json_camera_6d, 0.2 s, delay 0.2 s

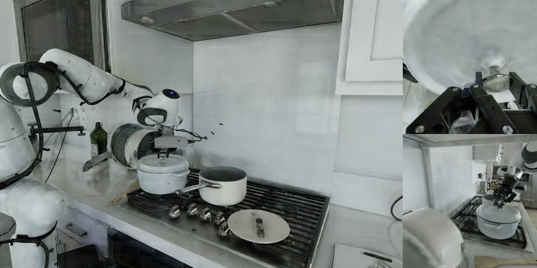R -181 102 1128, -18 75 63, -95 3 -31, 36. Camera 489, 0 -99 -17
{"arm": {"position": [-0.181, 0.102, 1.128], "rotation": [0.254, 0.657, -0.710, -0.950, 0.033, -0.309], "gripper": 0.036}}

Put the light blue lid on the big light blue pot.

{"arm": {"position": [-0.183, 0.107, 1.129], "rotation": [0.249, 0.663, -0.706, -0.955, 0.048, -0.291], "gripper": 0.000}}
